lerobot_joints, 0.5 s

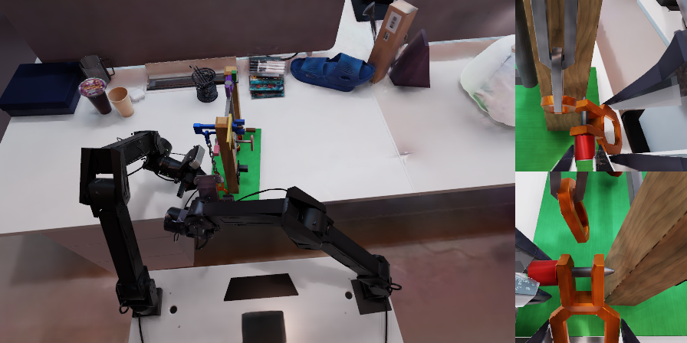R joints 71 135 108 -57 56 71, 275 99 52, 79 -21 -58, -12 -97 19, 39. L joints -5 119 78 -71 62 101, 308 127 73, -25 -87 -43, -96 16 22, 11. Camera -145 8 863, 52 -3 -85, -8 -100 -2
{"right_j1.pos": 70.9, "right_j2.pos": 134.7, "right_j3.pos": 107.8, "right_j4.pos": -57.5, "right_j5.pos": 56.0, "right_j6.pos": 70.6, "right_grip.pos": 44, "left_j1.pos": -5.0, "left_j2.pos": 118.8, "left_j3.pos": 78.3, "left_j4.pos": -70.6, "left_j5.pos": 61.6, "left_j6.pos": 101.3, "left_grip.pos": 13}

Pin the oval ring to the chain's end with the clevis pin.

{"right_j1.pos": 70.9, "right_j2.pos": 135.3, "right_j3.pos": 109.0, "right_j4.pos": -58.6, "right_j5.pos": 55.7, "right_j6.pos": 71.2, "right_grip.pos": 0, "left_j1.pos": -1.7, "left_j2.pos": 120.8, "left_j3.pos": 80.1, "left_j4.pos": -75.6, "left_j5.pos": 60.7, "left_j6.pos": 107.3, "left_grip.pos": 0}
